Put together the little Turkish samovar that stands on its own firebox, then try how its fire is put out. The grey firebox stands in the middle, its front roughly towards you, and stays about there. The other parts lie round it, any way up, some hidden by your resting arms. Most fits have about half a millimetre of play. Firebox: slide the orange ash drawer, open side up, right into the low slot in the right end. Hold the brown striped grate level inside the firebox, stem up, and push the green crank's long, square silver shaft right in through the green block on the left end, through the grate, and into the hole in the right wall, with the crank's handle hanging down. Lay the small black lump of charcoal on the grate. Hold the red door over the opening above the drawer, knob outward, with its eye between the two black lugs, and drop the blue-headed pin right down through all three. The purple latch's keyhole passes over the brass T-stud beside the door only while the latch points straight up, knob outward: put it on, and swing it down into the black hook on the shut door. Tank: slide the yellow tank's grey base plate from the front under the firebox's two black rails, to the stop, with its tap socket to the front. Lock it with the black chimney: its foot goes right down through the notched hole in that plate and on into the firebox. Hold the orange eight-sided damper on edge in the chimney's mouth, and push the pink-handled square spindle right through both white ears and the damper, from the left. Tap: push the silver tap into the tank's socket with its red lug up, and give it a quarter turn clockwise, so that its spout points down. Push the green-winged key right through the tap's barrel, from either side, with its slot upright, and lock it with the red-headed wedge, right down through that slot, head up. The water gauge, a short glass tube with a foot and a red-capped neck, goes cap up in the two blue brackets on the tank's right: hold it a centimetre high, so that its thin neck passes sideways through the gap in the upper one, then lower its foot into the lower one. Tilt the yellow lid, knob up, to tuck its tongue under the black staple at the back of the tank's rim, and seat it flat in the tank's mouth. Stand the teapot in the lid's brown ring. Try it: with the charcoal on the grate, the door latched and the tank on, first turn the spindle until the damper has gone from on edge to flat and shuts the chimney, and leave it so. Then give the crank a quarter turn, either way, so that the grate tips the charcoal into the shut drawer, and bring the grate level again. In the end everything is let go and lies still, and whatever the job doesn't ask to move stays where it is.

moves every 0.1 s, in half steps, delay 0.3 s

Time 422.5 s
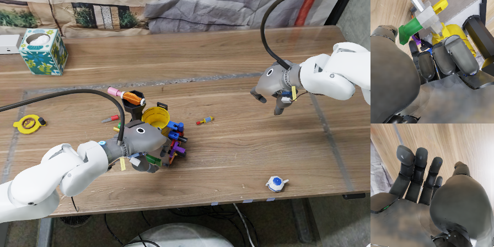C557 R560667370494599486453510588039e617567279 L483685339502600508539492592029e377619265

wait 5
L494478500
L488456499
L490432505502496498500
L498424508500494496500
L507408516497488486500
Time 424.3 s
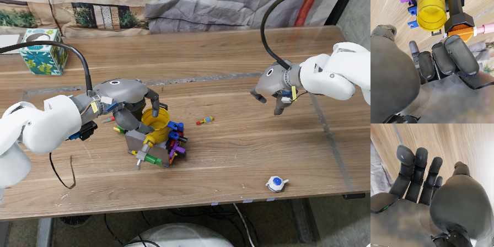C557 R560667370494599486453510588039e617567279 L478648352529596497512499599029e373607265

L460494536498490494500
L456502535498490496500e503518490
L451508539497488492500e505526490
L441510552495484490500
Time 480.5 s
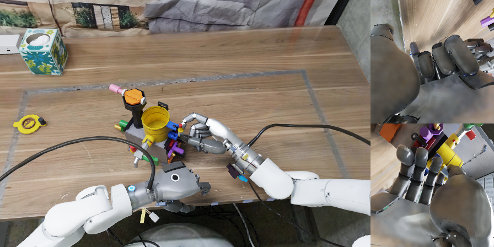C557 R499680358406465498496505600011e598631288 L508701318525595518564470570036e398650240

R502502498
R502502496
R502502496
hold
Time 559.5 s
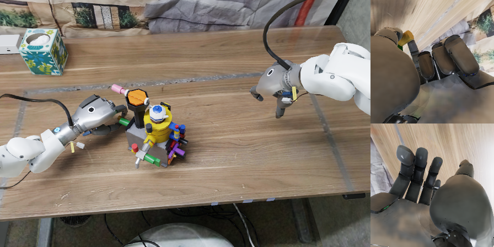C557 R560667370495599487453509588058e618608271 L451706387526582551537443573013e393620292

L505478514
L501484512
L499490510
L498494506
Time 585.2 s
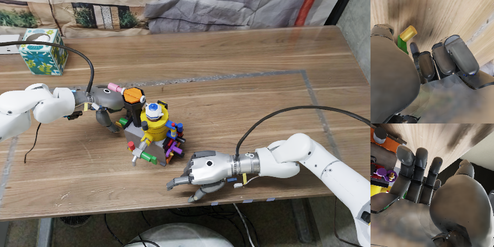C557 R498707326441559446420449531059e594640280 L449706383494600499547504588036e391621290

L473404484492484496500
L465404478488478493500
L462412470482474493500
L454420459478474495500
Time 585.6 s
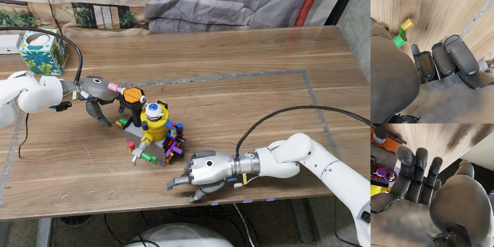C557 R498707326441559446420449531059e594640280 L444691381496600495542507591048e384615285

L449422453478476493500
L441426450476480493500
L433428448474480492500
L437446454478486495500
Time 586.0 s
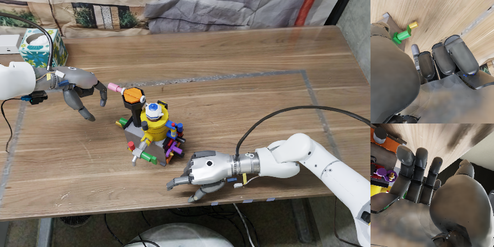C557 R498707326441559446420449531059e594640280 L435675373504598479525520595048e376606276

L442464458480490497500e490488473
L454476463482494495500e495498480
L469484476488494495500
L473498482494496498500
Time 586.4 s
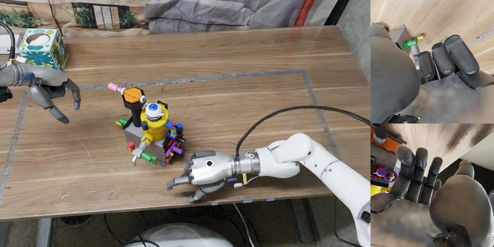C557 R498707326441559446420449531059e594640280 L423664363511592463516535592048e372600269

L477508481
L475514478496500500500
L481512483
L487510485
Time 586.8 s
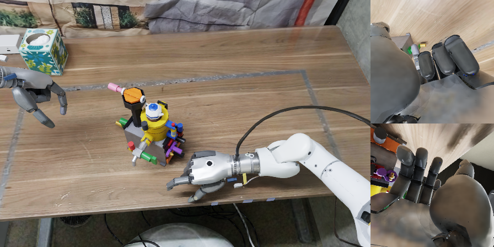C557 R498707326441559446420449531059e594640280 L417663358514590458514540591048e371599266

L489506487498500498500e501514492
L491506489e502518494
L492506494498500498500
L492504494
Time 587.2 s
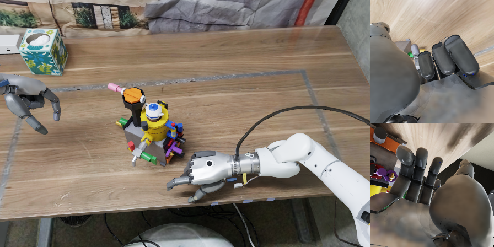C557 R498707326441559446420449531059e594640280 L413665355514589456514542590048e370599264

L494504494
L496502496
hold
hold
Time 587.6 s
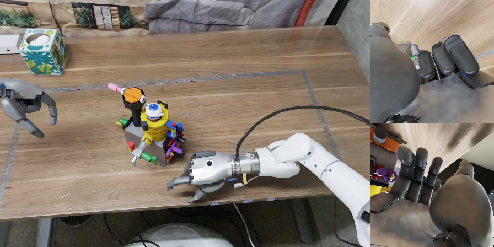C557 R498707326441559446420449531059e594640280 L411666353514588455515543589048e371600263

hold
hold
hold
hold
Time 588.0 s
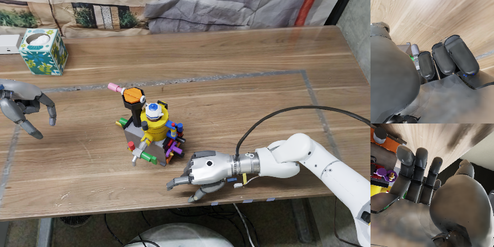C557 R498707326441559446420449531059e594640280 L411666353514588455515543589048e371600263

hold
hold
hold
hold
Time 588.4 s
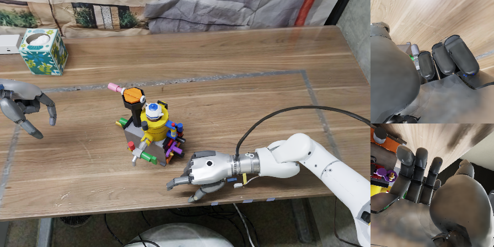C557 R498707326441559446420449531059e594640280 L411666353514588455515543589048e371600263

hold
hold
hold
hold
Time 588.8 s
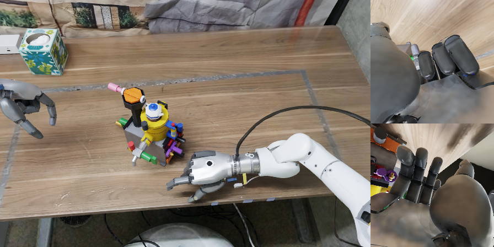C557 R498707326441559446420449531059e594640280 L411666353515588455515543589048e371600263

hold
hold
hold
hold
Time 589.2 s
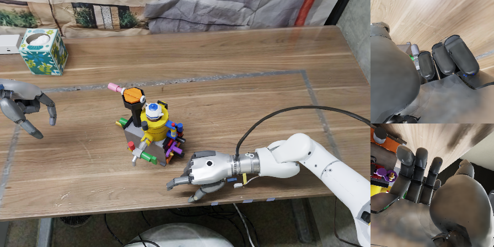C557 R498707326441559446420449531059e594640280 L411666353515588455515543589048e371600263

done
